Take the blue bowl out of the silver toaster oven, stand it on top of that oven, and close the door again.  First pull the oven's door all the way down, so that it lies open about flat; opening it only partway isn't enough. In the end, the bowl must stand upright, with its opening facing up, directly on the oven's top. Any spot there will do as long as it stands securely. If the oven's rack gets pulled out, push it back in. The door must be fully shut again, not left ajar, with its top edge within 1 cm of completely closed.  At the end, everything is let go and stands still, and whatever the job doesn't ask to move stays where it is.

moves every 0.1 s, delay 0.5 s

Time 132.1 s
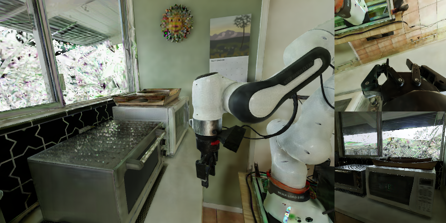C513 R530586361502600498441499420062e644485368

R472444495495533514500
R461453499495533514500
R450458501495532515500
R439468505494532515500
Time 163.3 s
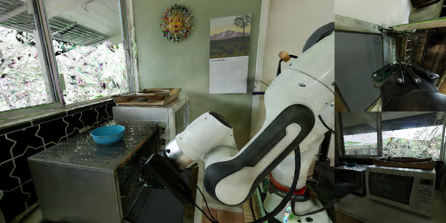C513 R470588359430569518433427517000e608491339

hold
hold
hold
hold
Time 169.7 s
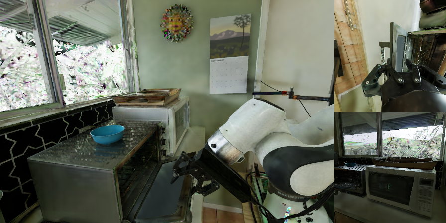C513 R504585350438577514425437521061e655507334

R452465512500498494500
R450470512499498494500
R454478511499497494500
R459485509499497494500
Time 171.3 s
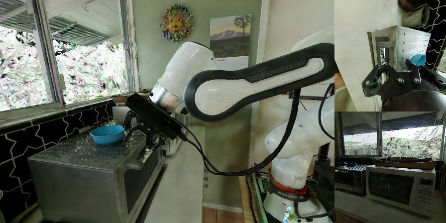C513 R469554359444581514421442521061e622496332

hold
hold
hold
hold
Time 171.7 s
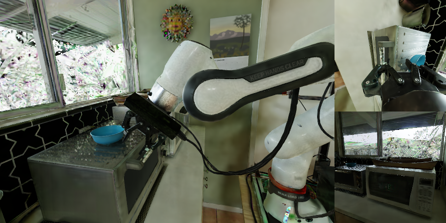C513 R468553360444582514421442520061e621495332

R506491499
R512483498
R520473496
R527466495
R537463492
R544463490
R543469491
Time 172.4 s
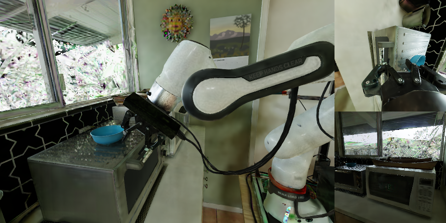C513 R468553359445582514420443520061e622495332

R540476494
R529488500501503501500
R520496505501504501500
R513502507500504501500
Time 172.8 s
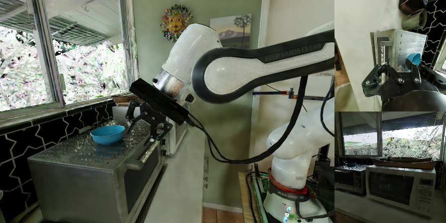C513 R474544357445583512420444519061e627496332

R509503507499504501500
R508503507499503501500
R508502506499503501500
R507501504499503501500
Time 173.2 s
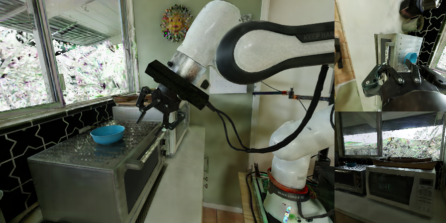C513 R482536354445582512419443517061e636500331

R506500501
R503500499
hold
hold
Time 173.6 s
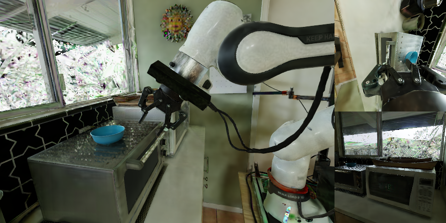C513 R483536355445582513419443517061e637501330

hold
R498500501
R498500501
R498499501
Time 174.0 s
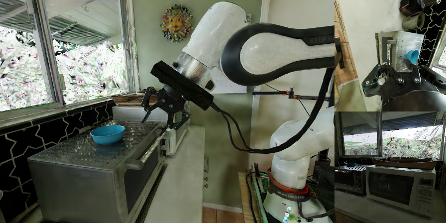C513 R485537355445582514420443520061e639501330

R498499501
R498499500
R498500500
R498500500
R498500500
R498500500
R498500500
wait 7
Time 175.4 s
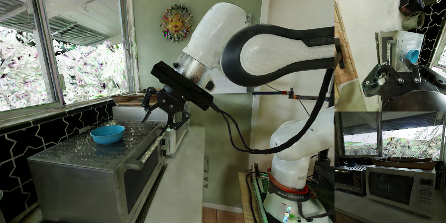C513 R485537356445582514420443520061e639501330

done
